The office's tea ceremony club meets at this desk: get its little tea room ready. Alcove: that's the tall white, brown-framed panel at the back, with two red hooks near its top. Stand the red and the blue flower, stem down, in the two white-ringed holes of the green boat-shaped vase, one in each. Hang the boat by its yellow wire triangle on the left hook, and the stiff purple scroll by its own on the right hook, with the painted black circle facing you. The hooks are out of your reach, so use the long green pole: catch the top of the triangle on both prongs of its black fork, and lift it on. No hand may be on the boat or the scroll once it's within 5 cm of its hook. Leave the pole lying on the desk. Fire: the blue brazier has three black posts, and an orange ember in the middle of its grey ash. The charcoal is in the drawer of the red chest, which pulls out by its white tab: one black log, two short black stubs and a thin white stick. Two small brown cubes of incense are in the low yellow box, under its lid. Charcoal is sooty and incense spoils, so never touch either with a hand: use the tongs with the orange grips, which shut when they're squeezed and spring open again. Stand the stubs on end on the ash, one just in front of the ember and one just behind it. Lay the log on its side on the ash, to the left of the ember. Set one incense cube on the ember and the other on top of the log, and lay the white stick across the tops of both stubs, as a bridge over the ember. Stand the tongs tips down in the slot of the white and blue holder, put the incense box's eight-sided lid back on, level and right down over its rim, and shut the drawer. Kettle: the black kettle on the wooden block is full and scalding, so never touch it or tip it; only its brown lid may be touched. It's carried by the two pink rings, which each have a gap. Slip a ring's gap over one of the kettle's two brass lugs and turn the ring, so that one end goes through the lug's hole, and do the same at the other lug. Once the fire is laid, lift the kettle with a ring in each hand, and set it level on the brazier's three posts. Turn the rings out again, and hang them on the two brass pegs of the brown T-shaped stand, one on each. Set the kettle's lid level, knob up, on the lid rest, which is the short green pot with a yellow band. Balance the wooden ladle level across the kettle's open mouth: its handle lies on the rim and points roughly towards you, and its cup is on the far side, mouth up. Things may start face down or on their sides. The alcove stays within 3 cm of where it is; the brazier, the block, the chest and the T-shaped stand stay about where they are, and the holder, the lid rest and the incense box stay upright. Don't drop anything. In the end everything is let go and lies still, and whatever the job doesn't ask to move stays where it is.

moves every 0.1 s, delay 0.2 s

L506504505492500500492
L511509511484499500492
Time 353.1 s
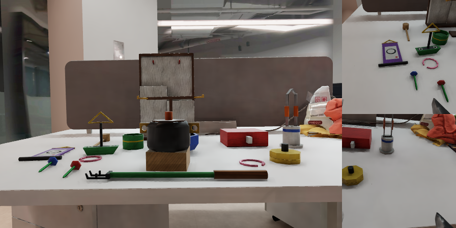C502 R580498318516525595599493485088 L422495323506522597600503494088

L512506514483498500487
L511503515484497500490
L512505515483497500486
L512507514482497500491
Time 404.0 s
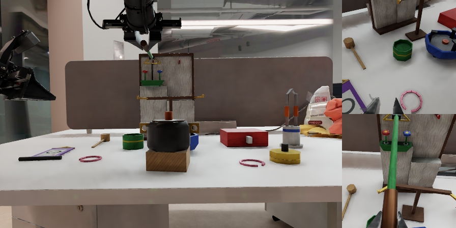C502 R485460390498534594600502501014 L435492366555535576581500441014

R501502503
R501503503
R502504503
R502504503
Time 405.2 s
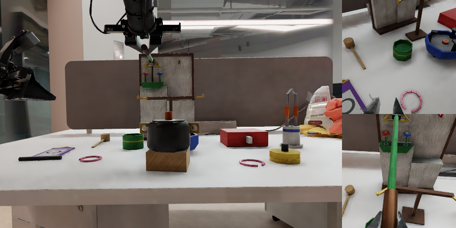C502 R485462393498535594600501501014 L435492366555535576581500441014

R501502505
R501505502
R501508500
R501509500
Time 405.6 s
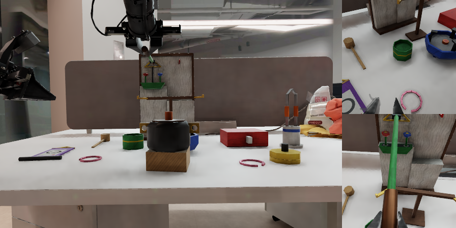C502 R485462394498535594600502501014 L435492366555535576581500441014

R502508499
R502504499
R502500499
R502499499
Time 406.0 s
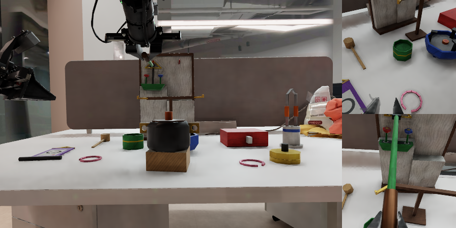C502 R484466394498535594600501501014 L435492366555535576581500441014

R502499499
R502499499
R502499498
R502499499
R502501499
R501503499
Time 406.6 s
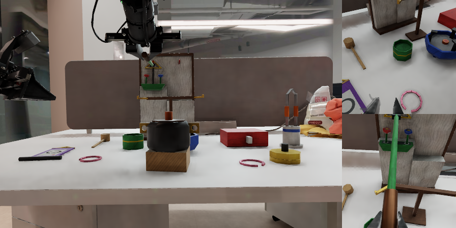C502 R485465394498535594600502501014 L435492366555535576581500441014

hold
hold
hold
hold
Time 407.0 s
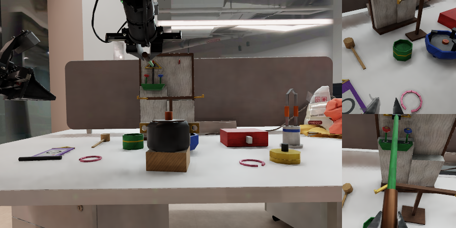C502 R485466394499535594600501501014 L435492366555535576581500441014

R501500498
R501500497
R500500498
R499500498
R499500497
R499500496
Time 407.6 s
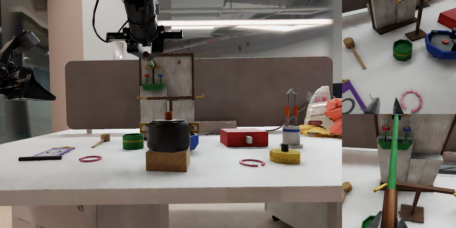C502 R486466393499536593600501501014 L435492366555535576581500441014

R498500497
R498500497
R499500497
R499500497
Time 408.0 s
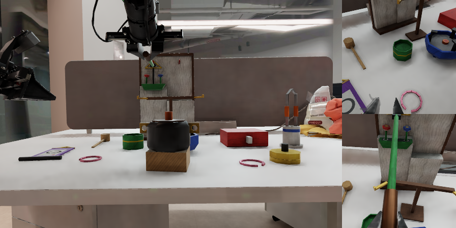C502 R485466392498536593600501502014 L435492366555535576581500441014

R499500496
R499500495
R499500494
R499500496
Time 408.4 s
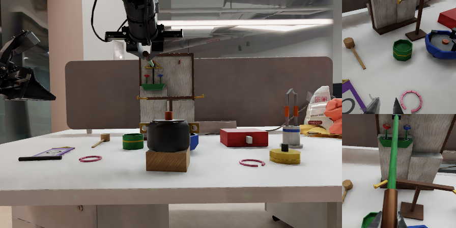C502 R485466391498536593600500502014 L435492366555535576581500441014

hold
R500498500
hold
hold
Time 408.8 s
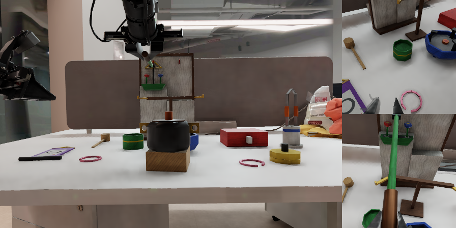C502 R485467389498536593600500502014 L435492366555535576581500441014

hold
hold
hold
hold
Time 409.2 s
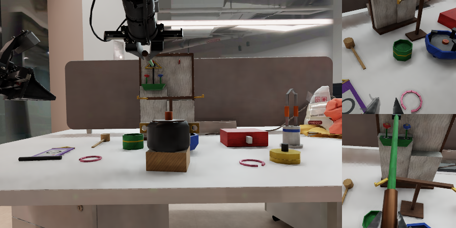C502 R485466390499535594600501501014 L435492366555535576581500441014

R500499492 L493507501498506504500
R500498483501501500490 L486514502496511508500
R502494472501500501490 L484519500494514509505
R504492466500498501490 L488519498494516509505
R504492475 L493514497495512507500
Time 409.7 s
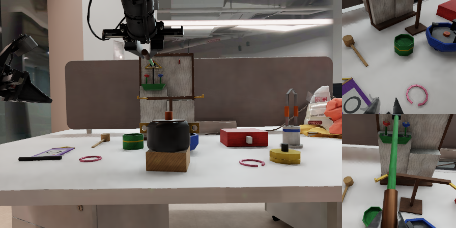C502 R486466385499535594600500501014 L431494368559540570576503435015

R509492477500497500490 L494513496496511506500
R515493474498495499490 L492512497496511506500
R516490471498493499490 L490513497495512506500
R515488470498492500490 L491513496495512506505
